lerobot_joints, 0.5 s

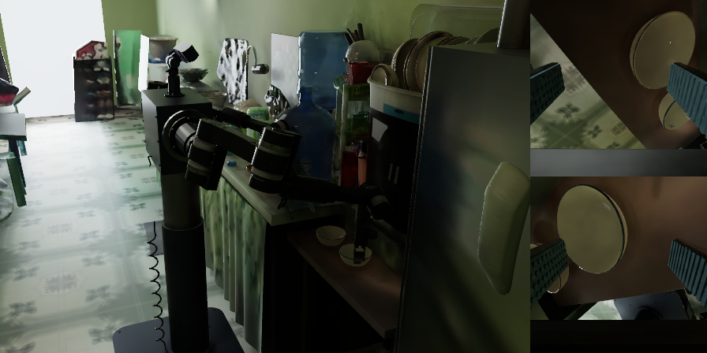R joints -17 19 -78 117 58 25, 516 -391 91, 23 45 -86, -43 -75 -50, 83. L joints 10 95 -63 111 -62 49, 454 -94 108, 32 -31 -90, 79 -43 43, 83. Camera -332 -1656 908, 35 87 -34, 93 -37 0
{"right_j1.pos": -17.4, "right_j2.pos": 19.0, "right_j3.pos": -78.2, "right_j4.pos": 116.8, "right_j5.pos": 57.7, "right_j6.pos": 24.7, "right_grip.pos": 98, "left_j1.pos": 9.9, "left_j2.pos": 94.7, "left_j3.pos": -63.5, "left_j4.pos": 110.9, "left_j5.pos": -62.5, "left_j6.pos": 48.6, "left_grip.pos": 99}

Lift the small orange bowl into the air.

{"right_j1.pos": -17.4, "right_j2.pos": 19.0, "right_j3.pos": -78.2, "right_j4.pos": 116.8, "right_j5.pos": 57.7, "right_j6.pos": 24.7, "right_grip.pos": 100, "left_j1.pos": 0.8, "left_j2.pos": 73.4, "left_j3.pos": -92.0, "left_j4.pos": 94.7, "left_j5.pos": -72.1, "left_j6.pos": 38.5, "left_grip.pos": 100}
